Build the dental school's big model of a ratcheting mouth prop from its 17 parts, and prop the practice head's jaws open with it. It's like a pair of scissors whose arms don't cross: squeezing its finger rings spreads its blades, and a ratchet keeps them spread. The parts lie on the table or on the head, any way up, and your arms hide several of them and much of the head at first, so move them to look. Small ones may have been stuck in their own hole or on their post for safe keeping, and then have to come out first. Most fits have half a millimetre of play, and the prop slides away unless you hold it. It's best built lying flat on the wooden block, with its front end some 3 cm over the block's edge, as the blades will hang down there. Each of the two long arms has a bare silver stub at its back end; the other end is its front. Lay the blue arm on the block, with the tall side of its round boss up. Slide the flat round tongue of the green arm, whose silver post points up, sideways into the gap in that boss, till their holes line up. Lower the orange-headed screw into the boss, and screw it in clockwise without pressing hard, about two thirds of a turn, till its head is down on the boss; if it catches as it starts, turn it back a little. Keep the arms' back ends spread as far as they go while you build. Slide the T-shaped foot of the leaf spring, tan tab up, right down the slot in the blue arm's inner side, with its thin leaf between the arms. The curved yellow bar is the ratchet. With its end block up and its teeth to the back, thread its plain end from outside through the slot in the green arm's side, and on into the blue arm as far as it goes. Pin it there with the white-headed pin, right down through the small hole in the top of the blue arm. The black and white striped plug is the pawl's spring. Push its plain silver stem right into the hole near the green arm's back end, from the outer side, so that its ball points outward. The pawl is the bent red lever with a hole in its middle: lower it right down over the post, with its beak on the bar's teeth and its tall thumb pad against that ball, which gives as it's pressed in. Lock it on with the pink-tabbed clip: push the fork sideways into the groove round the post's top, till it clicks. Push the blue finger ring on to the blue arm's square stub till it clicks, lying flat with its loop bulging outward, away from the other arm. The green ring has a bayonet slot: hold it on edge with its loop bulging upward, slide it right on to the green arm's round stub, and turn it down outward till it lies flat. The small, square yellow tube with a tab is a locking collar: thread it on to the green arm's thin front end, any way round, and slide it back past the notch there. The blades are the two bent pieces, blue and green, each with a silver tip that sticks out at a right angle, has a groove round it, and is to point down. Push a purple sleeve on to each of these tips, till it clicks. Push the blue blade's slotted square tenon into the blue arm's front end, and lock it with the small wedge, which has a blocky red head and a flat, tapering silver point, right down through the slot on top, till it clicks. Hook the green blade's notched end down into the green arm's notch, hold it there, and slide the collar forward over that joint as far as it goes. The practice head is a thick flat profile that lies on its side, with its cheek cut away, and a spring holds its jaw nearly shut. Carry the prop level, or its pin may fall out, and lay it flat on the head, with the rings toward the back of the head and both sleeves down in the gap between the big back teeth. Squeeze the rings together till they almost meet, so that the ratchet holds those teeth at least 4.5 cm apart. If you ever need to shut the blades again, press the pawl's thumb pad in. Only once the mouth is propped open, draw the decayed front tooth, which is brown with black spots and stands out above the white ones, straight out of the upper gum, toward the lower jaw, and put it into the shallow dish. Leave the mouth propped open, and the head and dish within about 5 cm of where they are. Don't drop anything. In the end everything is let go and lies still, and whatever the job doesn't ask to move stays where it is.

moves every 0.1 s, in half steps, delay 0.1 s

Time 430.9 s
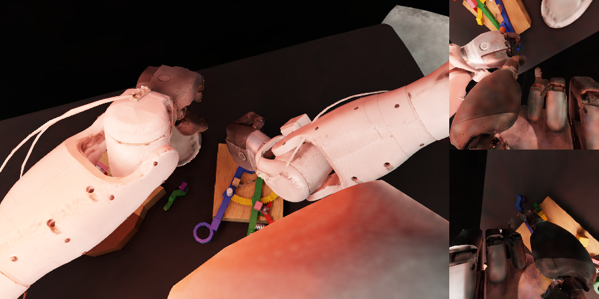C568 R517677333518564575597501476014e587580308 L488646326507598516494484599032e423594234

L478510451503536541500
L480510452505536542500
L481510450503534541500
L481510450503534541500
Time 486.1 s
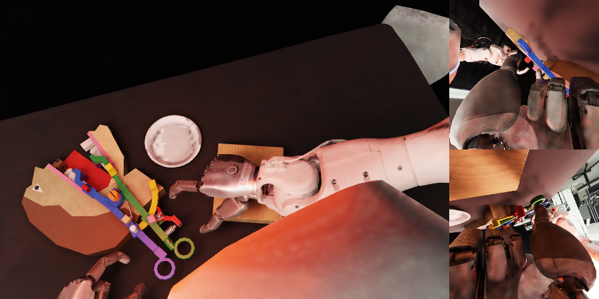C568 R486681292445579473566522428079e599612300 L457684260570555546442507581048e418600172

R503496503
hold
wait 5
L486498516497498503500
L475494530493496506500
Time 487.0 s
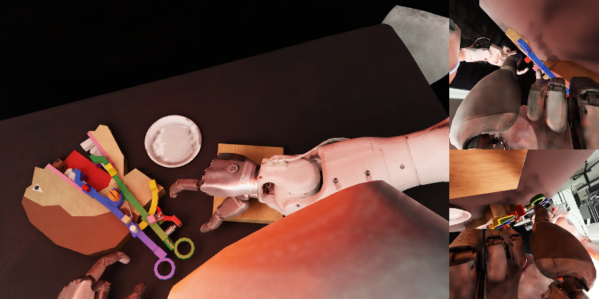C568 R486681292445579473566521428079e600612301 L456684262569556546441507581048e418600172

L460486550490492513500
L449484565486490516500
L437480577483488519481
L430478587480486520481
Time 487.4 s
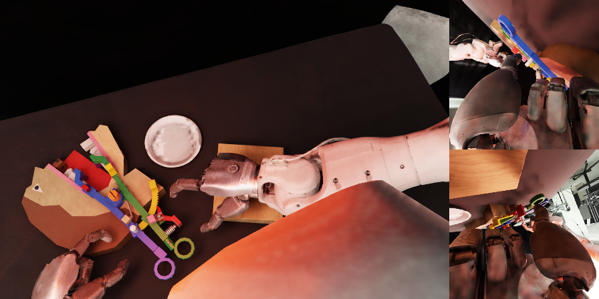C568 R486681292445579473566521428079e600612301 L444681275559568544434509575039e418601174

L426476591479486521492
L427476592481486522500
L427484592481486522500
L427492594479486521500
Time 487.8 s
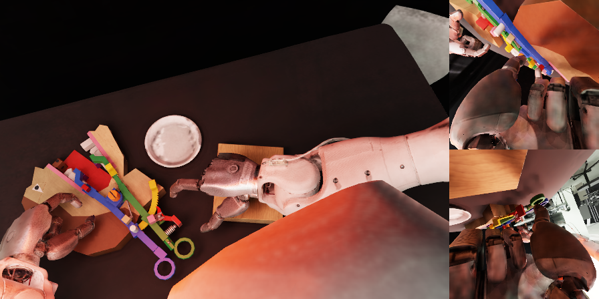C568 R486681292445579473566521428079e600612301 L428677294541583537425508566030e418610181

L429496593480486520500
L434500593482486520500
L444516580485488518500
L453528569487490514500e517524589
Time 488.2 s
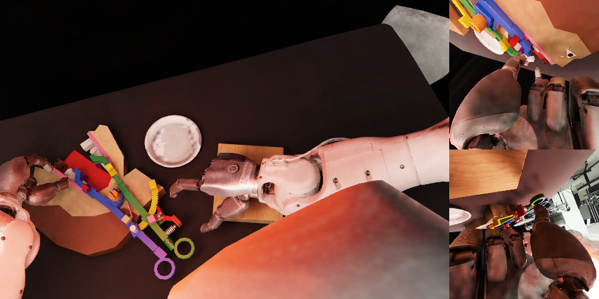C568 R486681292445579473566521428079e600612301 L412678313524593529417504556030e421621197

L467532549489494510500e514512570
L477524536492496507500
L492514518
L501502507
